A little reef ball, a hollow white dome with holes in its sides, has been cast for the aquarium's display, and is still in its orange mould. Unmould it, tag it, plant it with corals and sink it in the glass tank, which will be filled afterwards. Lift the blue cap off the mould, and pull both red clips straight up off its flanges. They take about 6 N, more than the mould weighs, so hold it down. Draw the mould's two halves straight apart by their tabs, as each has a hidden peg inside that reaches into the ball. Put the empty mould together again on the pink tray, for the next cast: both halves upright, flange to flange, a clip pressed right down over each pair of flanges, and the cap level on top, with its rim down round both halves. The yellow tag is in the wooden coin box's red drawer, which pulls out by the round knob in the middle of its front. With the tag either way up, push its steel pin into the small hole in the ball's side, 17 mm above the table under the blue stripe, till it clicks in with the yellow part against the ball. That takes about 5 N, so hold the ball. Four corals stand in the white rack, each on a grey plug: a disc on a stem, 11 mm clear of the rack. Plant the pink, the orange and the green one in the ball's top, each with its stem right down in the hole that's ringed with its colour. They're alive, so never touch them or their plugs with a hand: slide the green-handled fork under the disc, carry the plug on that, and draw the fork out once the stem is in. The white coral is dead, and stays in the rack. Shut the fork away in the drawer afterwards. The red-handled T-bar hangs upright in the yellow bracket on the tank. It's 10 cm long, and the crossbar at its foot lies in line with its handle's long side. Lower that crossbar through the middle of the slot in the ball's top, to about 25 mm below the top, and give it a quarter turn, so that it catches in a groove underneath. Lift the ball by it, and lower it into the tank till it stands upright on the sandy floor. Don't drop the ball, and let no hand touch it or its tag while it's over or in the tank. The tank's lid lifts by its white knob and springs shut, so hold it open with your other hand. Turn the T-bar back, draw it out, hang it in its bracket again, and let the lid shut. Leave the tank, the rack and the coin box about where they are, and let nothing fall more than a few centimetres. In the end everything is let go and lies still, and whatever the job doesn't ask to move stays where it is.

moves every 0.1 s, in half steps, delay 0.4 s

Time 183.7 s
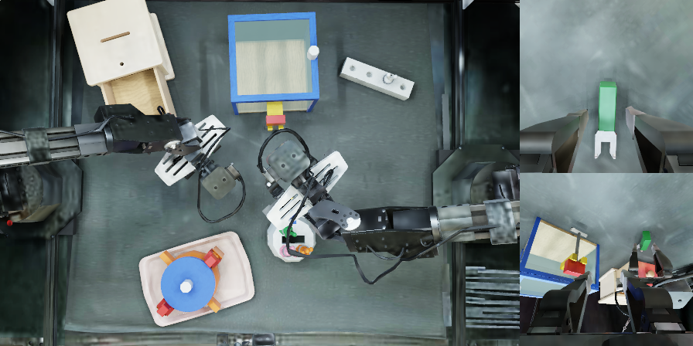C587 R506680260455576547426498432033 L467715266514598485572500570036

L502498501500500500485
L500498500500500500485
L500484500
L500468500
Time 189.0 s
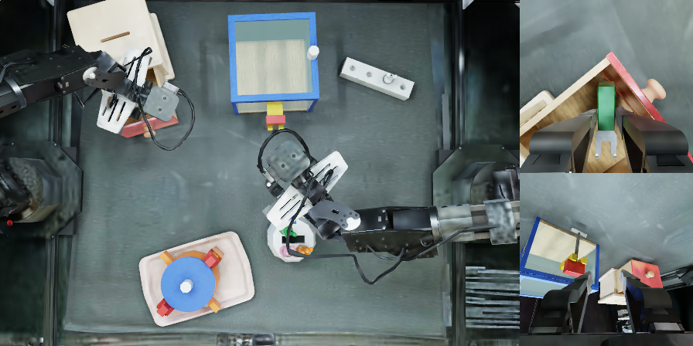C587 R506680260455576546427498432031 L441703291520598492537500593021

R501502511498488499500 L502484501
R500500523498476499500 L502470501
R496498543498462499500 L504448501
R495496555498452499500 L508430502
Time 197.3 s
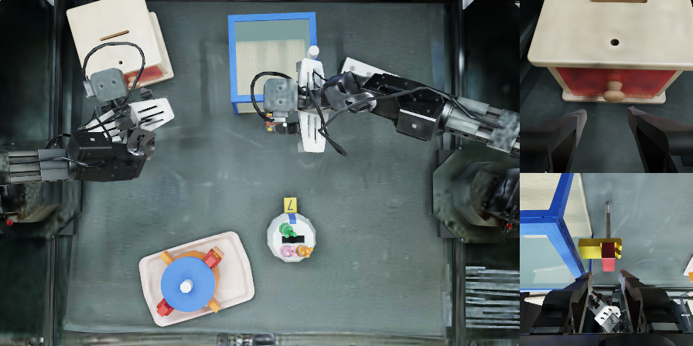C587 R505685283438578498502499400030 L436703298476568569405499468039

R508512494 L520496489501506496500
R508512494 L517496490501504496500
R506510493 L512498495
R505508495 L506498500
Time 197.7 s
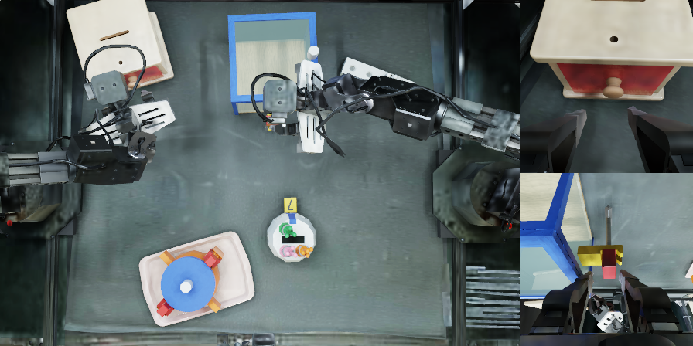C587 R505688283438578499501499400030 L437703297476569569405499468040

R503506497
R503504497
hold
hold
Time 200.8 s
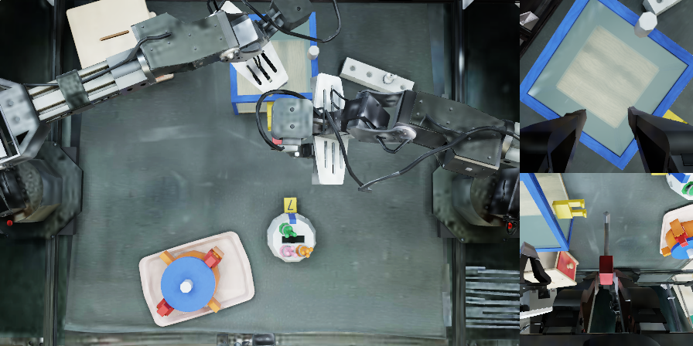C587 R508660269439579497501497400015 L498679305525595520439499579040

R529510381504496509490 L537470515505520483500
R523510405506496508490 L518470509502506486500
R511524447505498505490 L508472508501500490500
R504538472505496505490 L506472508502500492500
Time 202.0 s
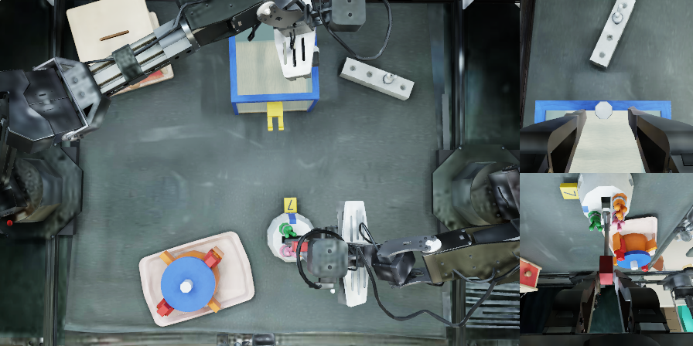C587 R517671226433574497500496400016 L522679311548588501496501600040

R499502496
R499502496
hold
hold
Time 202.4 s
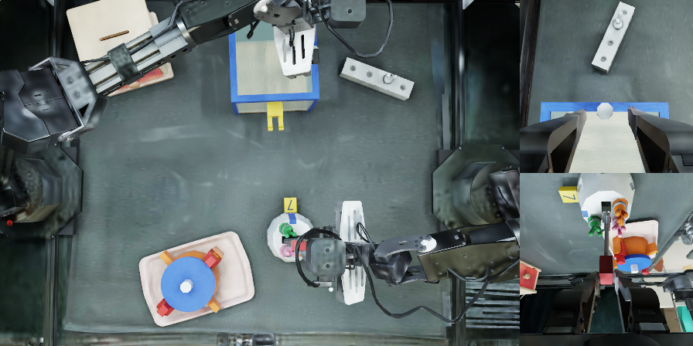C587 R517673226433574497501496400016 L522677311550587502496501600040

hold
hold
hold
hold
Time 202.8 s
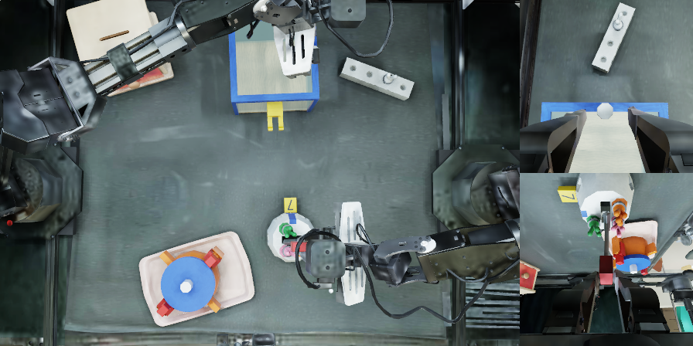C587 R517673225433574496502497400016 L522676311550587502496501600040

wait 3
R500506500 L500508500
R499512502501500496490 L502512501
R498514501 L502514501
R498514501 L505518497
R496512501501500498490 L507522498
R496514501 L507522498
R497514503501500496490 L507524496
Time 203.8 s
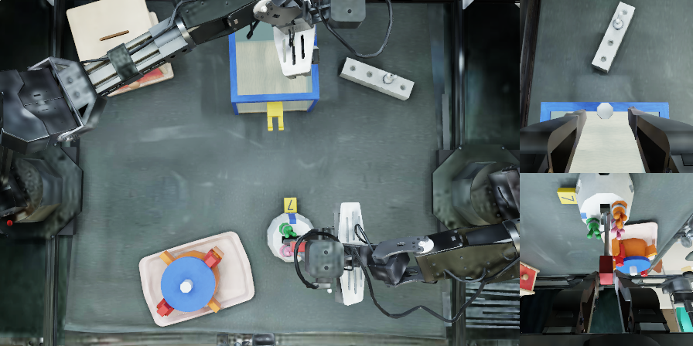C587 R517675225433574496502497400016 L522677311550587502496501600040

R497512503 L505528497
R497514503501502496490 L505530495
R496514501 L505532495
R496512501501502498490 L505530495
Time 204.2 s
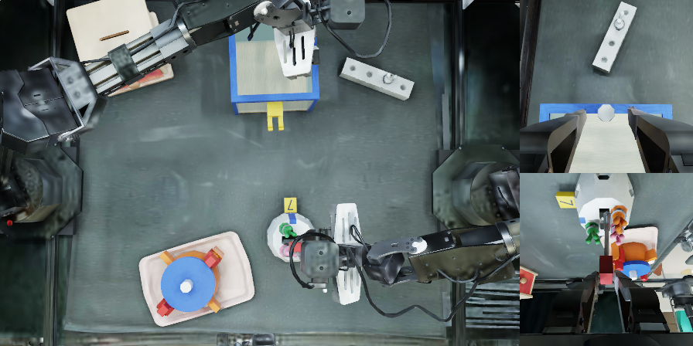C587 R517677225435576496502497400016 L522679311550586502495500600040

R495512503 L505526497
R496514501501500496490 L503520497
R496514501 L503518497
R496512501 L504518495
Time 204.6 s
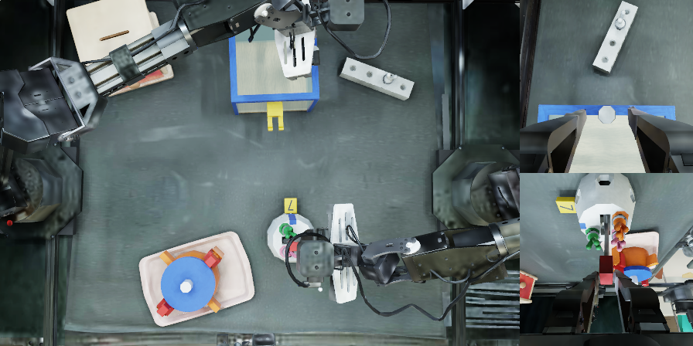C587 R516680225436577497502498400016 L523680312551586502495500600040

R494512500502500499490 L504518495
R496508501 L503516497
R495500503 L503508497
R496496501 L504506495
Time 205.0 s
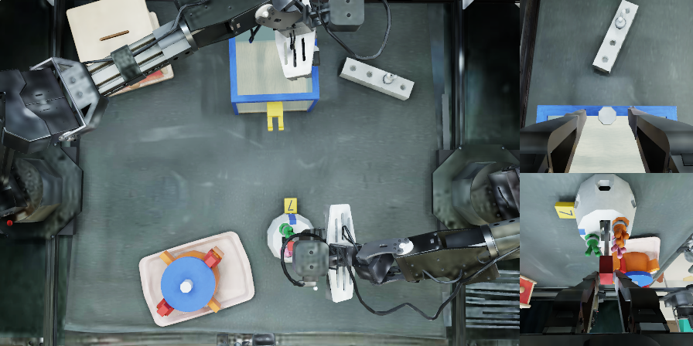C587 R516683224438578497502498400015 L523681312551586502495500600040

R498496501 L503500497
R498494501 L503500497
R496494501
R496494501 L500496500
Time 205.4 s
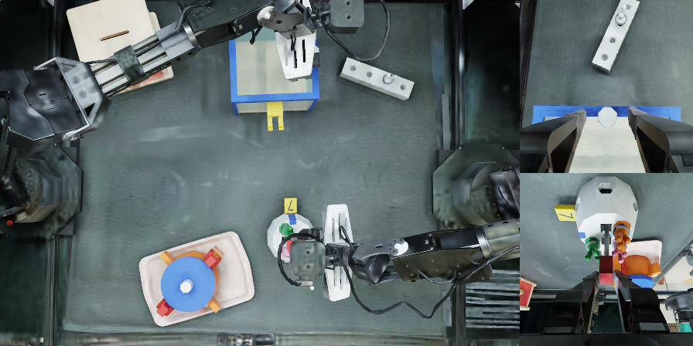C587 R516685224439579498502499400015 L523683312550587502495501600040

R498494501
R498494501
R498494499 L500496500
R498496499
hold
R498496501
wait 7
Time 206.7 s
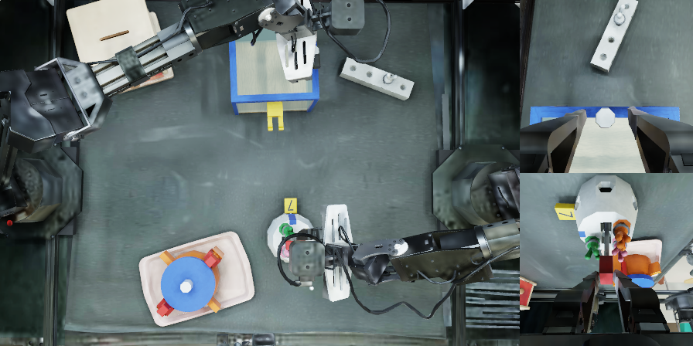C587 R515685224438579498502499400015 L523684311550587502496501600040

L500498500500498500460
L500498500500498500460
L501498498500500500475
L501498498500500500483
L501498498500500500483
L500498500500500500483
R500500500500512500490 L498484499499498489490
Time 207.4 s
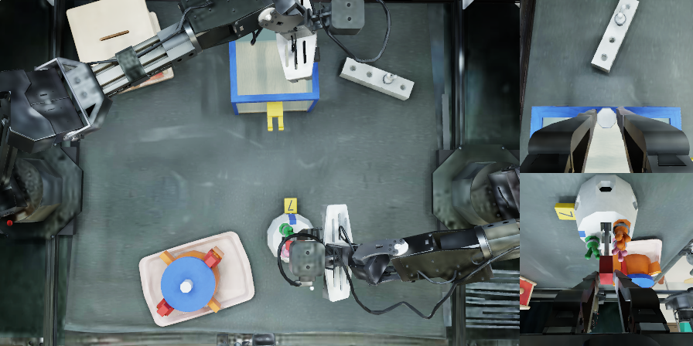C587 R515685224438579498502499400015 L523684311550587502496500600018

R499498502500522500490 L496470499499498481490
R501500498500542500490 L490452499501498467490
R501504496502558499490 L485440500501498459490
R502504499504570499490 L479434502500498454490
R503502503506578500490 L475436501500498454490
R504502507507582498490 L470438504500496454490
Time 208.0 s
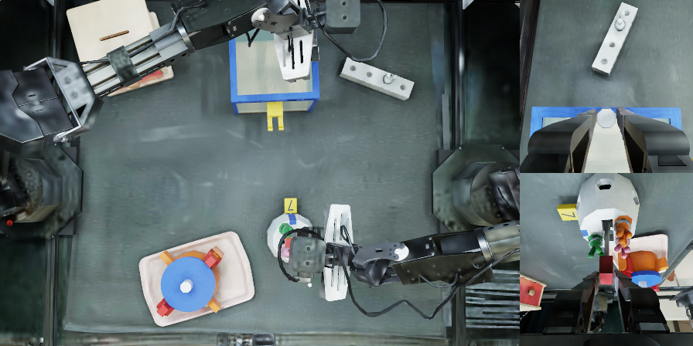C587 R515684225438579504490497401015 L523681311556583502495500600018

R506502508509584498490 L468440503500496454490
R509500507507584498490 L464446502500496456490
R509500505505584497490 L460446503500496454490
R510500503504586499490 L456448502498496454490
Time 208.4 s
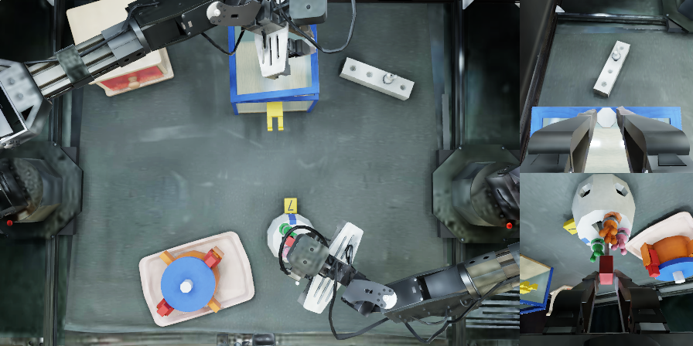C587 R515684225447579530446496416015 L520671311575566503497500600018

R510500503504586499490 L454452502497496453490
R510500503503572497490 L451454505497496453490
R509498507503560497490 L449458502497496453490
R506500508502536499490 L446464501497496453490
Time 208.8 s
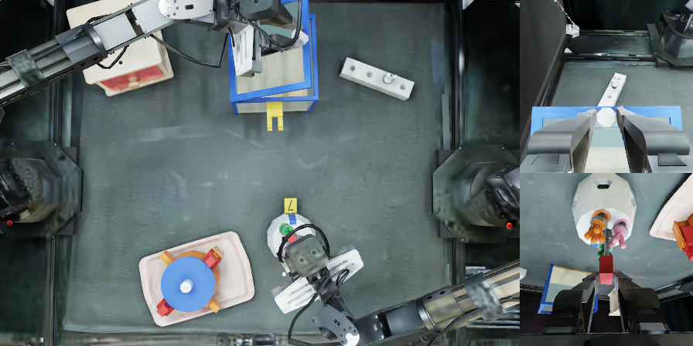C587 R514684226471579554411497455015 L515662311591542503497499600018

R505498505502516499490 L443466503497498451490
R503494503 L441470504497498451490
R503490505 L438474505497498451490
R503484505 L437480503499498452490
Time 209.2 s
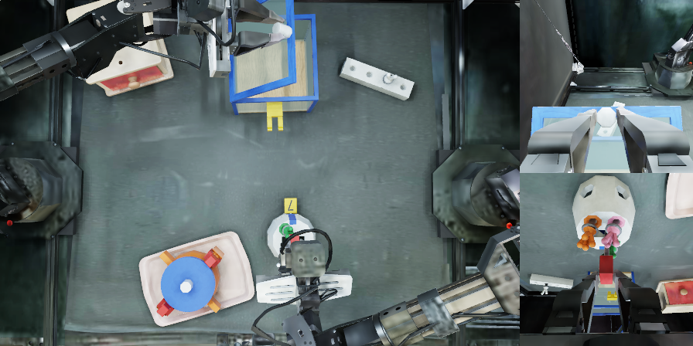C587 R514684226495579561400498495015 L507655311599516504496498600018

R504480507 L434484504499498452490
R504472507 L436488505500498450490
R503468505 L437494503501500451490
R503444505 L445498503500500456490
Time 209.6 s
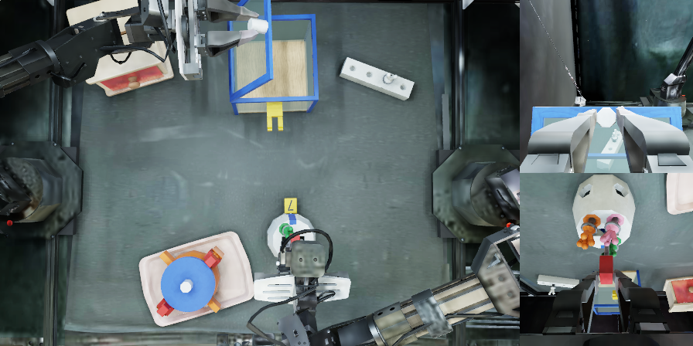C587 R514683226498579561400498499015 L497650310599488504496499600018

R503422505 L451500505500498463490
R502398515 L468502503500498477490
R501388527501498504490 L482500505499498487490
R498392558501490504490 L492502506500498494490
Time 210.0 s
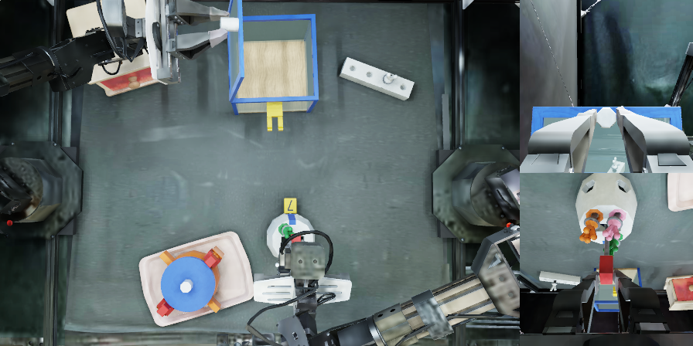C587 R514681226499579562400500499015 L487647310593462504496499600018

R494398581500484506490 L492502506500498494490
R492408604500480506490 L494502507
R491420614503478505490 L494502507
R492432616503476505490 L496502507
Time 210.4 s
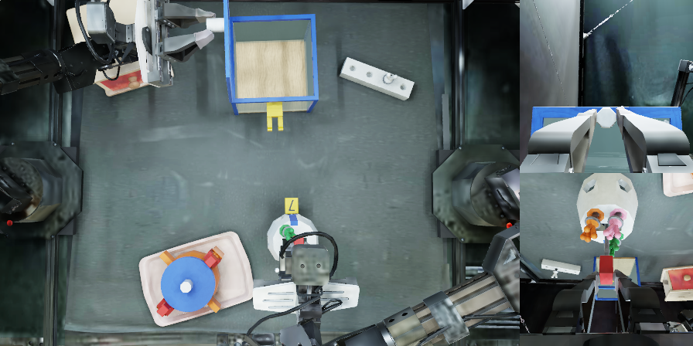C587 R514667227498579561400501496015 L483647310588452504496499600018

R490440618503474505490 L496502505
R491446620503472505490 L498502506
R491450622503472505490 L498502506
R493458621503472505490 L499502504
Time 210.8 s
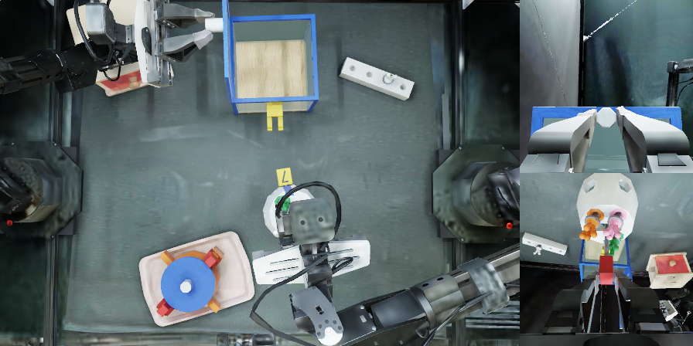C587 R512653243489580559402500481015 L483647310587451504496500600018

R493464621503472503490 L498500506
R492474623501472502490 L499502504
R494480623501472502490 L499502504
R495488621501470504490 L499502504
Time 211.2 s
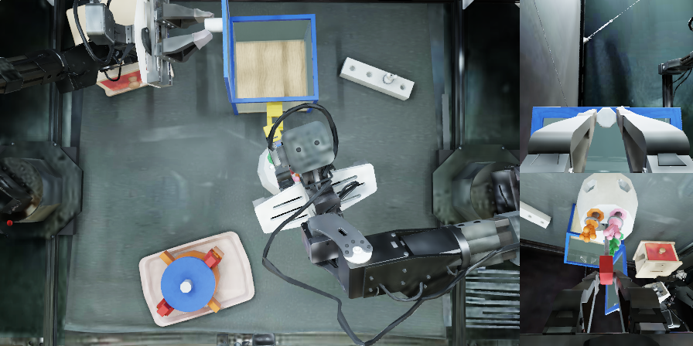C587 R510645263477580556407499462015 L482647310586450504496500600018

R495494621501470504490 L499502504
R493502614499472504490 L499502504
R492506610499474504490
R491510585499480504490
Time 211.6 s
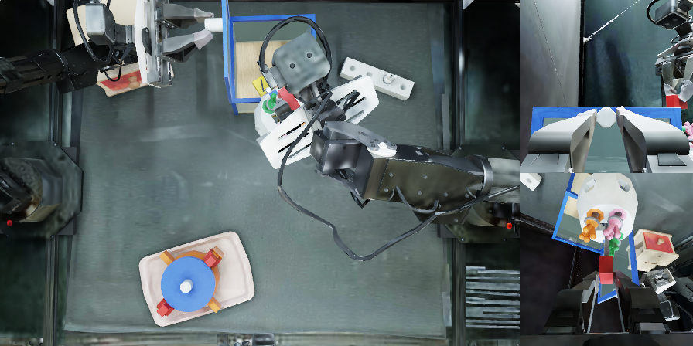C587 R508641284466579551417500445015 L482647310586450504496500600018

R488504557499486504490 L499502504
R489496526500494506490
R489494509
R492490500
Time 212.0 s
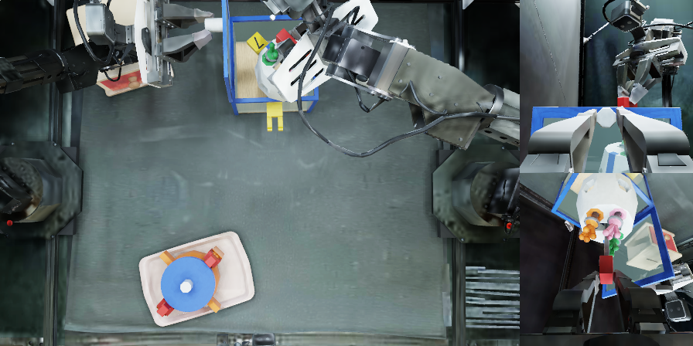C587 R508643305458580544428501430015 L482647310586450504496500600018

R496492501
R496492501
R495492503
R496492501
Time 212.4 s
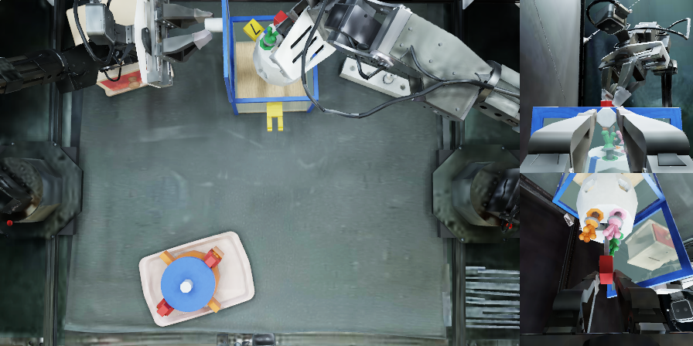C587 R507644310456579542431500428015 L482647310586450504496500600018

R498494499
hold
hold
hold
hold
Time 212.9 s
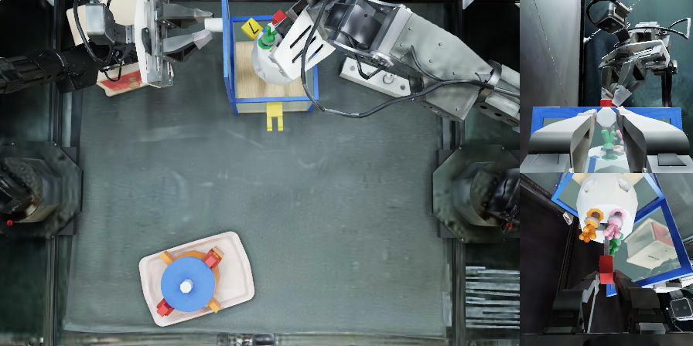C587 R507643310455579542431499428015 L482647310586450504496500600018

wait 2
R502510501 L500500500
R504522499
R507548498 L501502498
R511564497 L499500496
R511570497 L502500494
R509570496 L502500494
R509570498 L502500494
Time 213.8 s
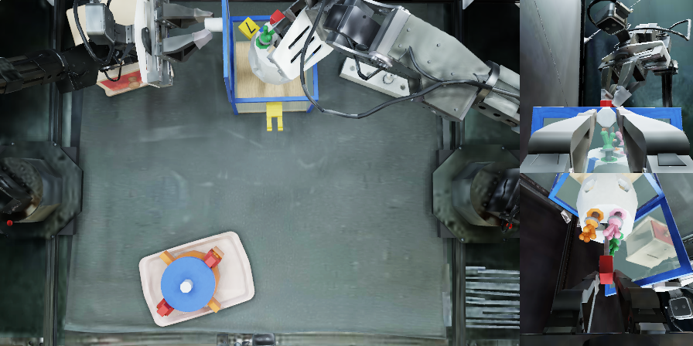C587 R506645310454578542431499427015 L482647310586450504495500600018

R509572496 L500500494
R509574496 L502502492
R510578494 L500502494
R510584494 L502500494
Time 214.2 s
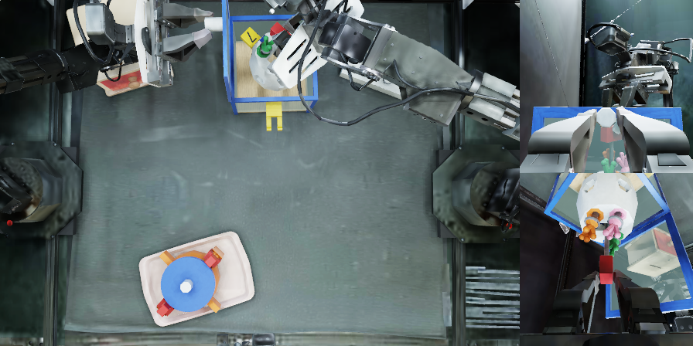C587 R507656310454578542431498428015 L482647310586450504495500600018

R510586494498500493490 L502500494
R508574494498500493490 L502500494
R505560495498500493490 L502500494
R505550495 L502500494
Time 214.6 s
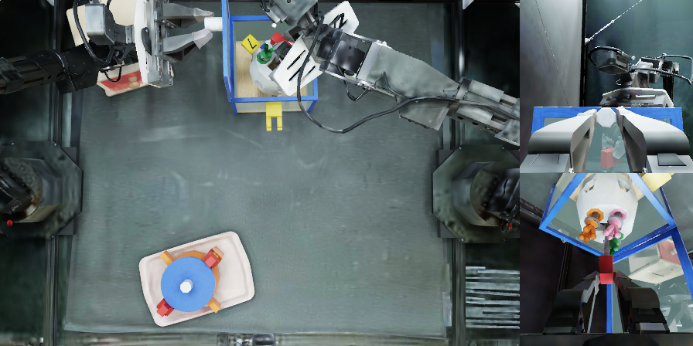C587 R507665310453577543431498428015 L482647310586450505495500600018

R506548493 L502500494
R504546495 L502500494
R502544494
R502542494
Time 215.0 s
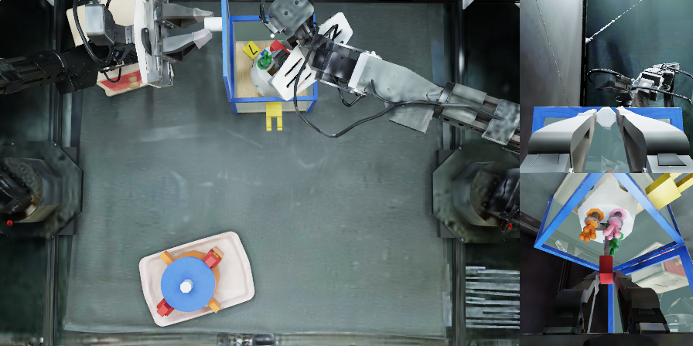C587 R507674310454577543430498428015 L482647310586450505494500600018

R503540497 L502500494
R504532495
R508528494
R508526492
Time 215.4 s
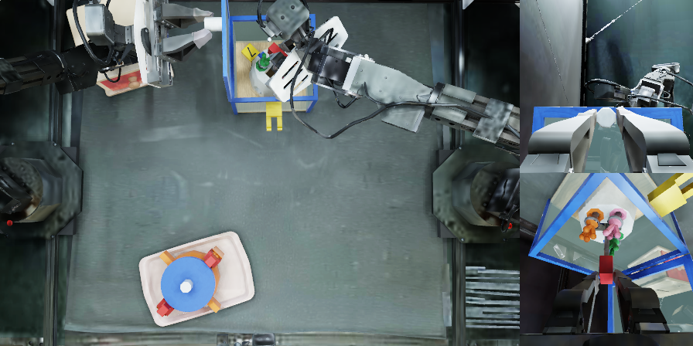C587 R506678311454577543430498428015 L482647310586450505494500600018

R510526493497498495490 L501500496
R510528493497488495490
R510526493495478495490
R512520495495468495490
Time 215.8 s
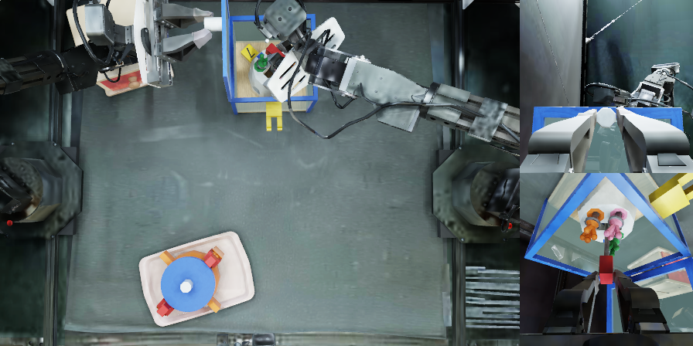C587 R505679311453577543431498428015 L482647310586450505494500600018

R511516499495464496490
R511514499494460500490
R511510497494460500490
R511510497492454500490
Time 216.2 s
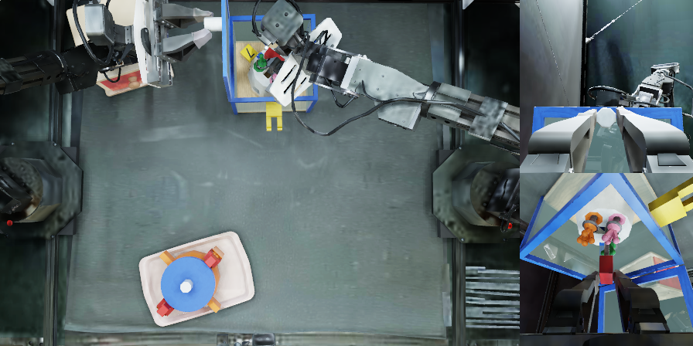C587 R505681310450578538440500420015 L482647310586450505494500600018

R508510492490448499490
R505510495490438499490
R504508493490430499490
R505508491490422499490
